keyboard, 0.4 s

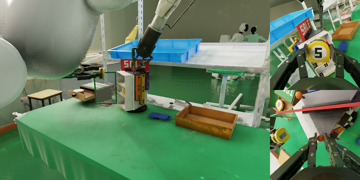R -5 168 975, -42 86 30, 88 46 -8, 16. L -187 182 971, 99 2 12, 10 42 -90, 53. Camera 422, 0 28 96, 100 0 0

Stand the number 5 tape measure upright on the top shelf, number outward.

R> x1 L> d33 f22 w6 k11 q9 l6 x13
